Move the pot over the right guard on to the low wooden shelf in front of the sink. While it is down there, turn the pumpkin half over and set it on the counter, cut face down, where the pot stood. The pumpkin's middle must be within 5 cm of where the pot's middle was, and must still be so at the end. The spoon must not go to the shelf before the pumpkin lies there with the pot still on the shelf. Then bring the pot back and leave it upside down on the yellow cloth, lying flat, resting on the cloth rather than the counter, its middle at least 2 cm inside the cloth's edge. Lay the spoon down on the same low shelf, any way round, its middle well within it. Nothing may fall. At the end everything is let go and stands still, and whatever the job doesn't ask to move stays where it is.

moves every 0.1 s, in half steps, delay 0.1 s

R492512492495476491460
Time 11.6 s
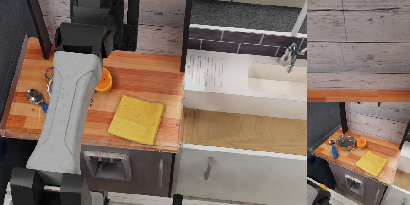C564 R477709386507569572600499492074

R483522484490452483460
R476536475484430476471
R471552466477416471493
R468566456472410469510
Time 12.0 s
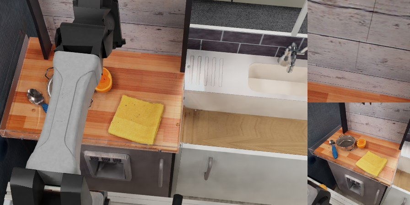C564 R476709386498569573599491512028

R470578448468408467500
R469588444464408468500
R468596441460408466500
R470598442457408467500
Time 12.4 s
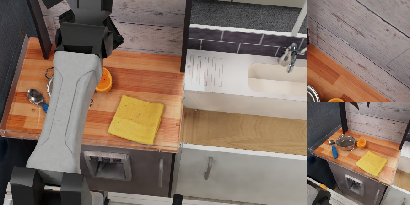C564 R473713382482575564583476550032

R467598439457408467500
R469594439457408467500
R470590438459408468500
R472586438459412468500
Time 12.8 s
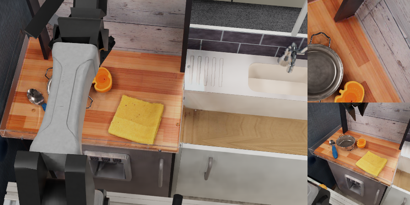C564 R470721378474585545550472582032

R475582440460416470500
R482574445464434476500
R488566450469452481500
R499554456473472487500
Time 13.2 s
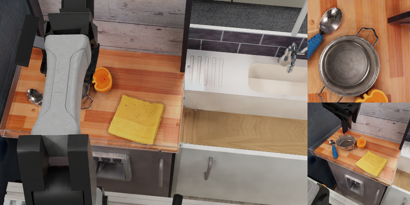C564 R465728374471592526512477596032

R503544462477484488500
R509540467479492489500
R509538469478494491500
R509538467478496491500
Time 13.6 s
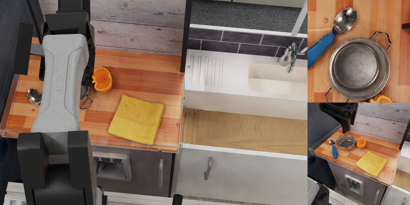C564 R464729373471593522504478597032

R509538467478496491500
R508532471483498493500
R506520481489498495500
R504506491
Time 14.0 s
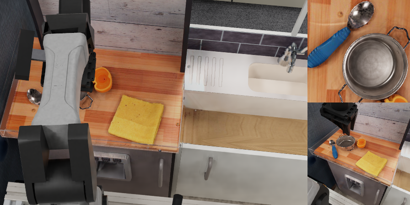C564 R465733369473595514502486599032

hold
hold
R500498504
R500498504
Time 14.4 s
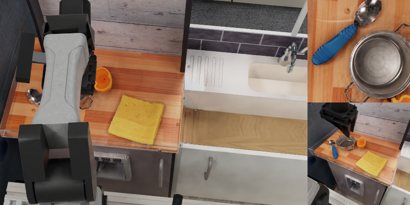C564 R465734368474596512501488599032

R498498504
R498498504
R498498504
R500498504
R498498504
R498498504
R471512518511498515500
R441528532520496530500
R411554532525492543500
R390564530530488554500
R409564527527492544500
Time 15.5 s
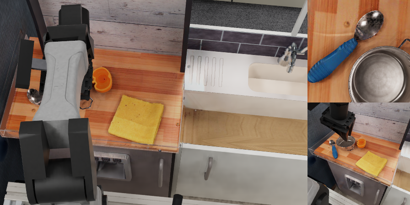C564 R459743369465593513500486599032

R434560529526496532500
R460544533521500522500
R473536528517500516500
R481530520510500513500
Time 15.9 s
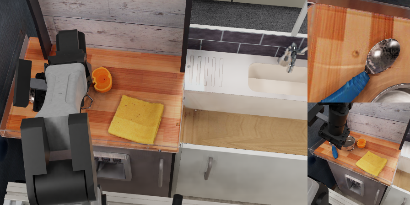C564 R452755368454587517499480598032

R485532511504500510500
R486522507502500510500
R487510505503502508500
R486500507503502508500
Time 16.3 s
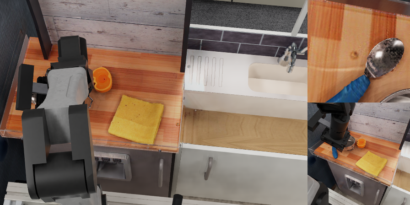C564 R452760369453587518499479598032

R487498505503502508500
R488498504503500508500
R488498502501500507500
R489500500501500507500
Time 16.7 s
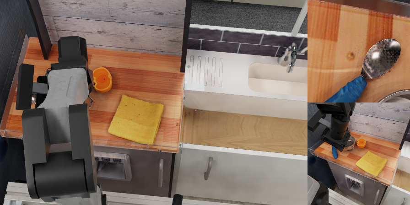C564 R451760370453586519500478598032

R492498499
R494500500501500503468
R497498501499500502468
R499496502500500500481
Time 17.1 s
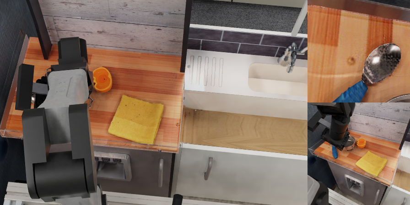C564 R450760370451585519500478598012

hold
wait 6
R502474484496500498496
R503450467492502499496
R522416464496516498496
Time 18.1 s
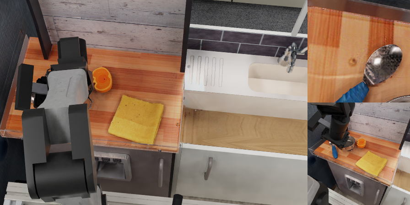C564 R450759368451585518500480598004

R538390466501530498496
R578412474503558499496
R615446479500580496496
R641482474492596494496
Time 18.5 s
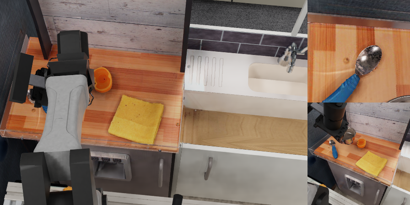C564 R455744366452583529516475596004

R645498469487598495496
R646506466487598495496
R651506465489598495496
R659506467493598497496
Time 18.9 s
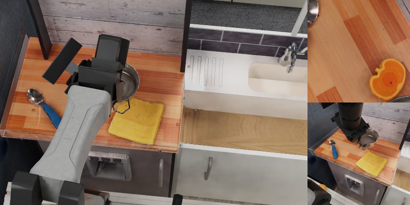C564 R476740364471583547560477577004

R666502471495598496496
R673498481499596493496
R678496494501592492496
R689490505506588490496
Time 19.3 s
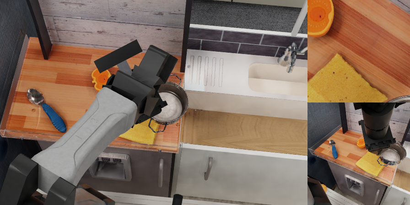C564 R499742358495586551590482539004

R694486507510586487496
R695500510511576485496
R692516513509566484496
R680544516507550483496
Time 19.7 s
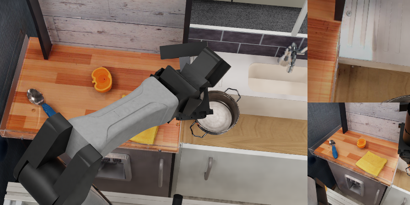C564 R525743359516586549598482499004

R670566519506538485496
R650578519506526485496
R640582522504518484496
R612574523505512483496
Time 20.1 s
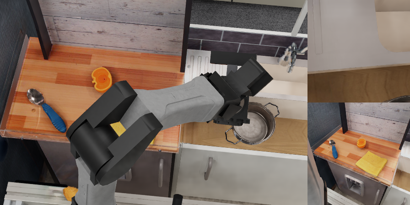C564 R546757361524586545597483481004

R590568524505510483496
R561564521504506484496
R544564518504506486496
R535552515501506487496
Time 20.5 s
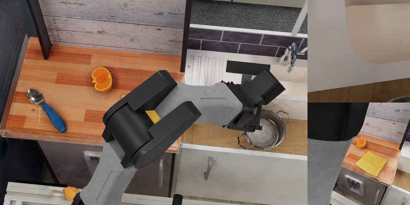C564 R554770364526586545596482479004

R527544509500506489496
R520540500499506491496
R514540497497506492496
R509534493496504494496
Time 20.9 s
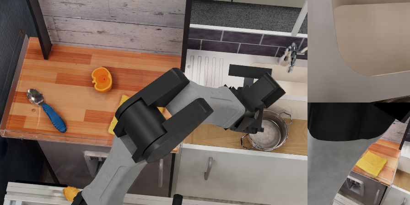C564 R557776365528584546595480478004

R505528489495504496496
R503522488495504496496
R503520488495504496496
R503520488495504496496
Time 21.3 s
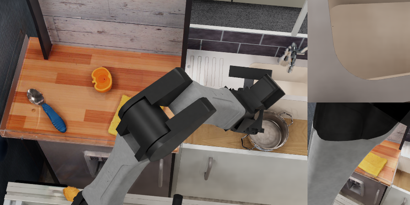C564 R558777366529584546595480477004

R503520488494504498496
R500518489494504498496
R501512492
R502504496498502499526
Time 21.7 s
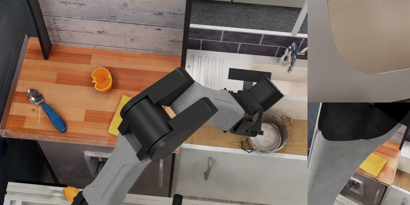C564 R558779365530585544595478477004

R504500502501500498526
R501498503500500500523
hold
hold
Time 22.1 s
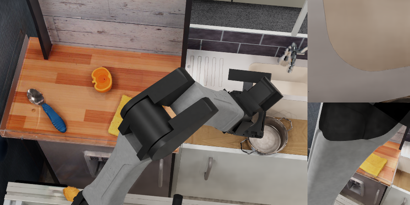C564 R558780364532584544594477476031

hold
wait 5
R490480492
R482458486498498504500
R471420481501494503500
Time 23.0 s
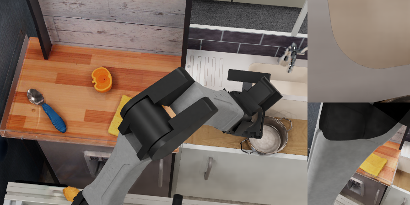C564 R557780364530585543595478476031

R465382481506492500500
R441356486513482499540
R411360485516472504540
R378384482516462513531
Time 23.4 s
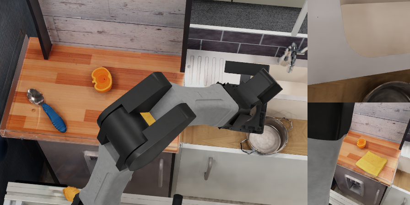C564 R553764362530584545595478478054

R359404480514458519509
R346420486513456521500
R339426491516456520500
R333444500516456520500
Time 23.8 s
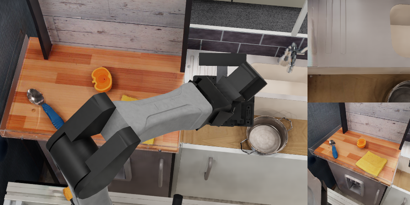C564 R537747360518582554598483492074

R332460504516458520500
R331482510516460520500
R333494511514462519500
R335502511514466519500
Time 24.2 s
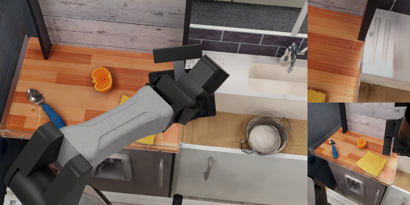C564 R513741361501579562599490511074

R339502513514468519500
R358500513514474519500
R377498514515478517500
R411496511514484512500
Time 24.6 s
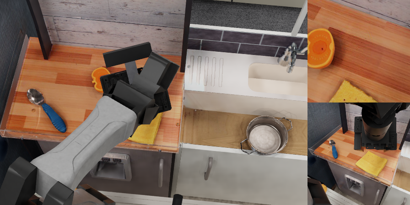C564 R488742362483577562595497530074

R433496511514486508500
R465492511513492505500
R482490512514496504500
R494490510513498501500
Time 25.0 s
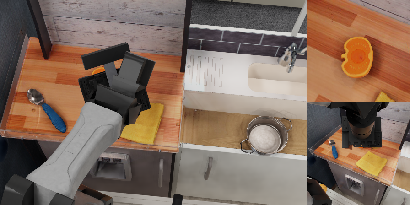C564 R479743363476576561593501536074

R494490510513498501500
R494490508513498501500
R494490508513498501500
R494492508511498500500
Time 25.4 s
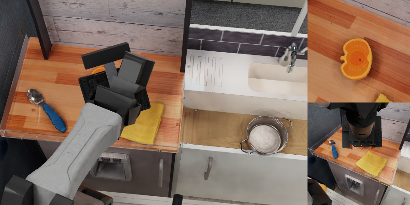C564 R479743363476575562593500535074

R495494507508498501500
R498496506
hold
hold
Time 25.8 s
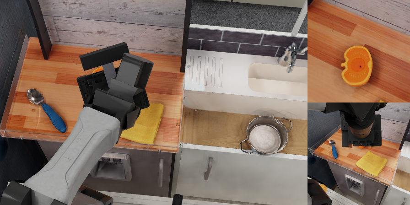C564 R478742364475572565593499536074

hold
hold
R494496526519498506500
R488490554540494512500
R484490565550494516500
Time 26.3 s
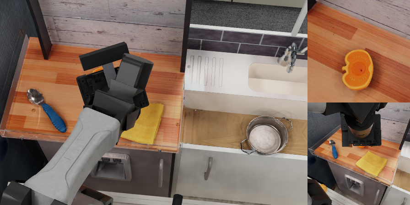C564 R477742365473569567593499537074

R487486568554494516500
R492478566553496513500
R495478563549498512500
R496478557546498510500
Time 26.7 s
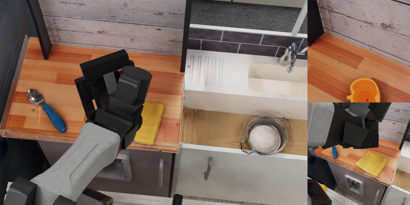C564 R473745372466550579592499540074

R498484551541498511500
R499484545537498509500
R499482543536498508500
R500482541534500508500
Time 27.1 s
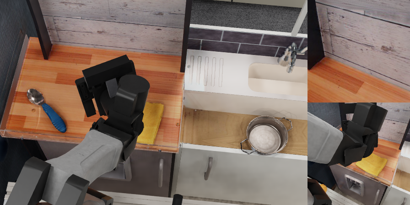C564 R471746378462534586591499541074

R501484539532500507500
R499488539529500503500
R499490539529500503500
R497502538525500502500
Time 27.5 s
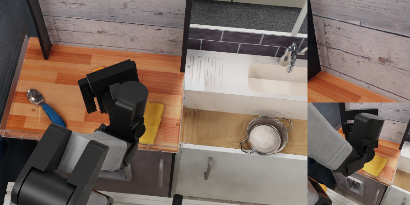C564 R471748382461523589591499540074

R493514538519500501500
R491524537513500499500
R493528538512502498500
R498530532507504499500
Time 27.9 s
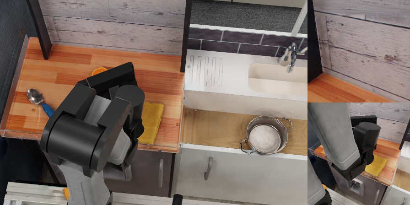C564 R468754385457518589590500543074

R505530530503508499500
R514510530506510496500
R518498529506510496500
R520494526506510496500
